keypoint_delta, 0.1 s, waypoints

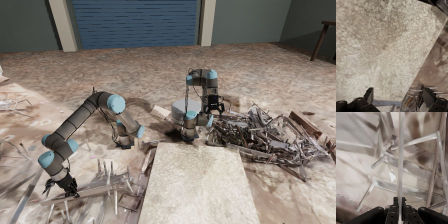R -531 981 660, 27 96 -2, -23 8 97, 7. L 324 720 1069, 8 88 -48, 99 -1 15, 88. Camera 1206, 0 53 85, 100 0 0

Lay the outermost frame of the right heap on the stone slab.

R612480490501500507505499495
